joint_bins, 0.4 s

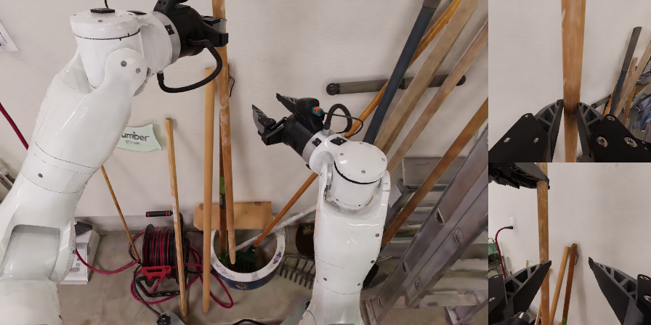R joints -69 -98 95 -117 -19 52 44, 562 -95 1115, 89 45 -8, 45 -89 -4, 66. L joints 14 -64 -49 -85 -82 53 20, 629 4 1271, 78 -58 -24, -58 -81 7, 20. Camera 67 7 1551, 62 -6 -78, -9 -100 0

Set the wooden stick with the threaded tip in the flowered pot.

156 128 128 148 134 137 136 191 117 115 145 144 127 111 132 0
